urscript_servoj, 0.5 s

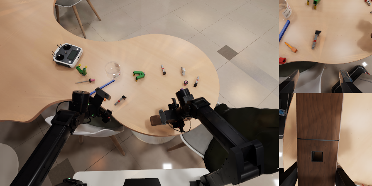R joints 16 96 68 -48 -15 -80, 327 -164 68, 10 31 -95, 98 13 14, 52. L joints -15 80 67 -39 15 21, 355 170 166, 47 -39 -79, -63 -78 1, 69. Camera 48 6 877, 48 -1 -88, -3 -100 -1
servoj([0.2853, 1.6825, 1.1899, -0.8428, -0.2581, -1.4035]) # right
rq_move(104) # right
servoj([-0.2639, 1.3957, 1.1618, -0.6755, 0.2678, 0.3583]) # left
rq_move(56) # left

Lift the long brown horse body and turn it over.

servoj([0.3845, 1.6537, 0.9816, 0.1140, -0.3711, -1.3695]) # right
rq_move(137) # right
servoj([-0.2493, 1.4201, 1.4111, -0.8972, 0.4014, 0.2448]) # left
rq_move(57) # left
